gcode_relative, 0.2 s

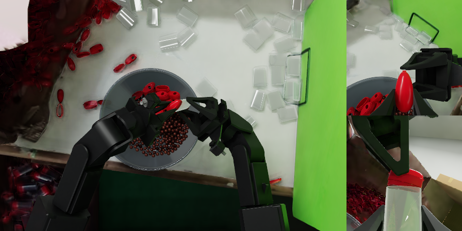R 646 -52 218, 41 80 45, 56 -60 56, 38. L 638 -13 259, 38 -75 -53, -81 -55 21, 18. Camera 563 -22 1298, 6 0 -100, -2 -100 0

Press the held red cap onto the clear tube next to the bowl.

T1 G91 G1 X0.1 Y0.2 Z0.2 A0.0 B0.0 C0.0 S31.3
T2 G91 G1 X0.8 Y1.1 Z-1.3 A-1.2 B-0.7 C0.8 S3.4
